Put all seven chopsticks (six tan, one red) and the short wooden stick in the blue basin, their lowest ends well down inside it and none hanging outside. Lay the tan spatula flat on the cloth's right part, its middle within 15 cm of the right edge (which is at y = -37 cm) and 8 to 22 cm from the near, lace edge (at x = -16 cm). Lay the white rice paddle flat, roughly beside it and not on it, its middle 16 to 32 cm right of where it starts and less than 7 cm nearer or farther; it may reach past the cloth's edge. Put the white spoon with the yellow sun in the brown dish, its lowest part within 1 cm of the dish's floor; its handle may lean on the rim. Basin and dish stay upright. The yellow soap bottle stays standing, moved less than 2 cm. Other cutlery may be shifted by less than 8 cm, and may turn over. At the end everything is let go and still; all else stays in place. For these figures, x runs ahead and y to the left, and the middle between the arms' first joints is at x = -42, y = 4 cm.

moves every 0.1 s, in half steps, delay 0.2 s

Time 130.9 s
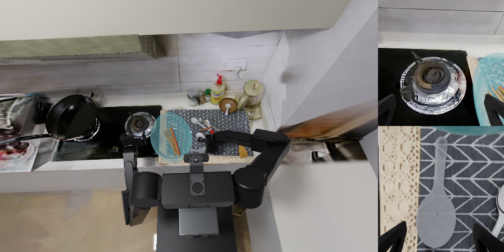C562 R520817377455589503503499600072e610742356 L414781388496536593600497506099e417793271

R497508501
hold
hold
R496498498
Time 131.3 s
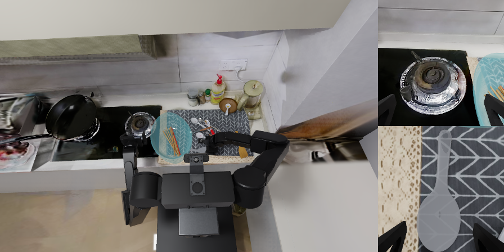C562 R521820376455589502503499600072e609744355 L414781388496536593600497506099e417793271

R496498498
R496498498
R496498498
hold
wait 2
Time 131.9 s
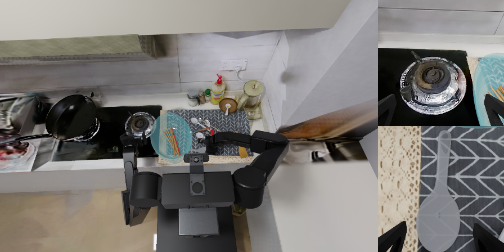C562 R520820376455589502503499600072e609744355 L414781388496536593600497506099e417793271

R497508496500506500500
R496516495500512500500
R495516488497508501500
R495512488
R496510495
R498512499
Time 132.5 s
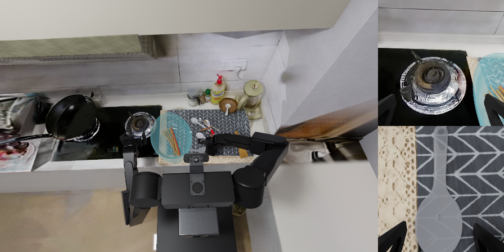C562 R520823376455589504508500600072e609746354 L414781388496536593600497506099e417793271

R499518497
R504522500
R506522501
R507514499
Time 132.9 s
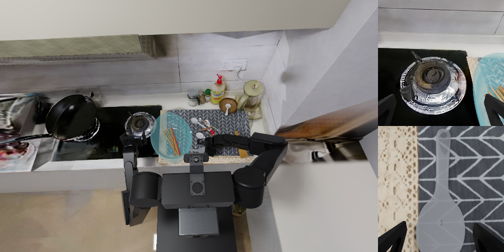C562 R519824375454589504508499600072e608747354 L414781388496536593600497506099e417793271

R505510498
R504508497
R504508497
R504508497
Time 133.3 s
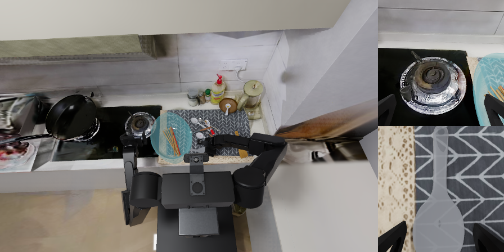C562 R519825376454589504508499600072e608748354 L414781388496536593600497506099e417793271

R504508497
R504506497
R503504499
R501504498
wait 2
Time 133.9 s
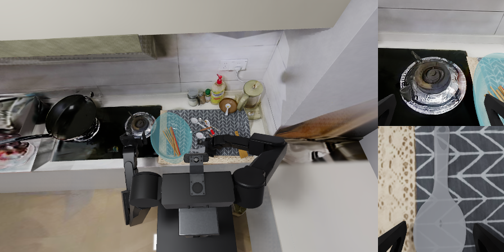C562 R519826375454589504509500600072e608748354 L414781388496536593600497506099e417793271

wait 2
R500504500
R500512500
R500510500500500500460
R501506498498500499460
R502500501500500500460
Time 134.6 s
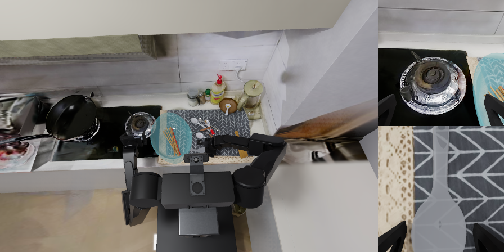C562 R519827376454589504508500600065e607748354 L414781388496536593600497506099e417793271

R502500501500500500460
R502500501500500500460
R518488500
R532476499
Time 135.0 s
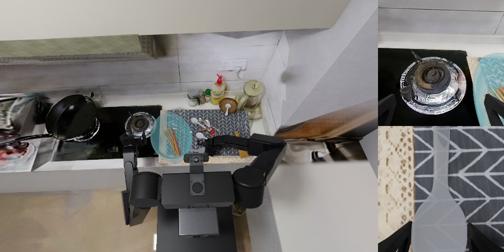C562 R519828375455589504508500600059e608749354 L414781388496536593600497506099e417793271

R566454499
R596434499
R584430508
R557436512506502501490
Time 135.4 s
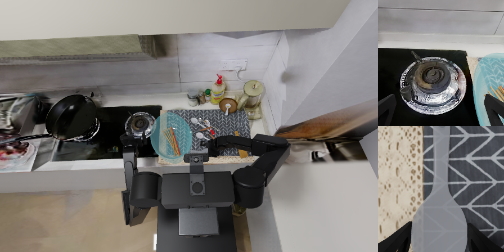C562 R527826373455590501507502600058e612746352 L414781388496536593600497506099e417793271

R515454506504498505490
R498466504504498505490
R498476508
R501478507
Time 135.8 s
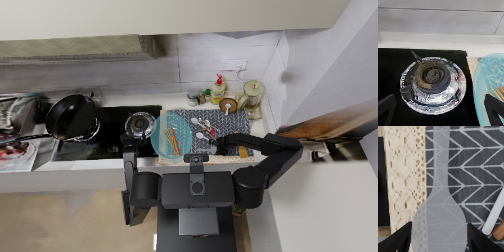C562 R537819373456590502508501600058e621738347 L414781388496536593600497506099e417793271

R500478509
R500478509
R502482510
R502490505
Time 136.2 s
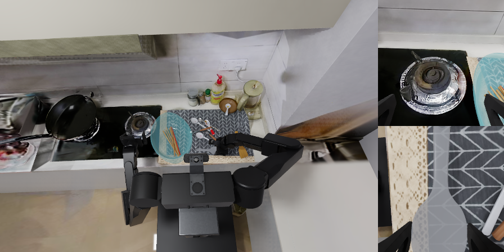C562 R537818373456590502507501600058e621738347 L414781388496536593600497506099e417793271

R502496501
hold
hold
hold
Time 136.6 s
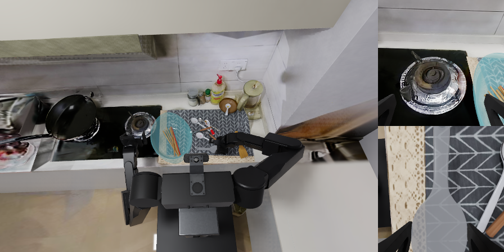C562 R537817374455589504508500600058e622737346 L414781388496536593600497506099e417793271

R506498501500512500490
R512498502500522500490
R522502493499530502490
R525512484496534500490
R525514475493536501490
R521508482495536502490
